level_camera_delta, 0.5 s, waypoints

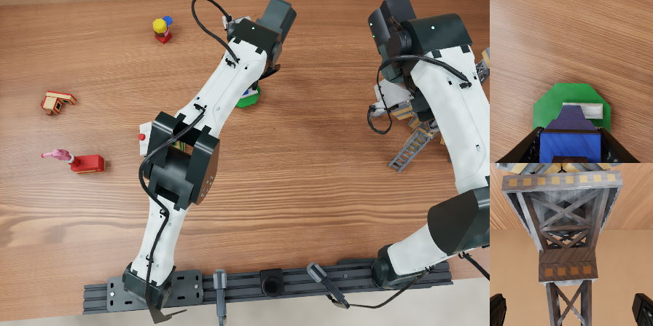R 359 636 348, 70 70 17, -17 -6 98, 82. L -14 766 474, -21 89 41, 93 5 36, 24. Camera 883, -1 95 31, 100 1 0

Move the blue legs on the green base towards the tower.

R500500500499500500499 L538459438500546495483
